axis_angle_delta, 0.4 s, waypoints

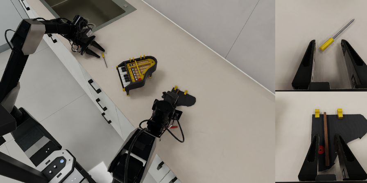R 493 -248 33, 92 16 -35, 16 -99 -1, 21. L 496 201 20, 22 -90 -38, -97 -24 0, 42. Camera 96 -385 750, 40 33 -85, 63 -77 -1

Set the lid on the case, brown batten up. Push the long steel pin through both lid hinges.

right position: 0.9 0.1 -1.9; rotation: -0.42 0.70 0.58 0.4; gripper: 2.1
left position: 0.1 -1.0 -1.2; rotation: 0.86 0.31 -0.40 0.6; gripper: 4.3
